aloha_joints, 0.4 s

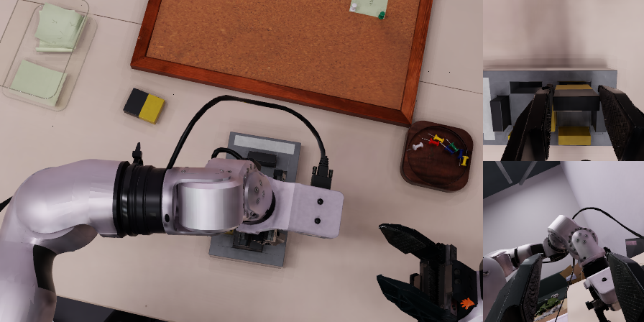R joints -10 -49 -12 1 83 29 80, 229 -159 245, 20 84 50, 92 2 -40, 51. L joints -92 21 -68 6 -58 73 -25, 265 -57 89, 4 -34 -94, -100 -7 -2, 35. Camera 143 -37 844, 23 5 -97, 23 -97 0
[-1.612, 0.362, -1.183, 0.102, -1.016, 1.280, -0.437, 0.43, -0.166, -0.862, -0.201, 0.016, 1.453, 0.501, 1.391, 0.62]

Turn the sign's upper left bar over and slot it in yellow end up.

[-1.535, 0.530, -1.000, -0.046, -1.119, 1.243, -0.425, 0.30, -0.165, -0.843, -0.191, -0.017, 1.450, 0.493, 1.363, 0.64]
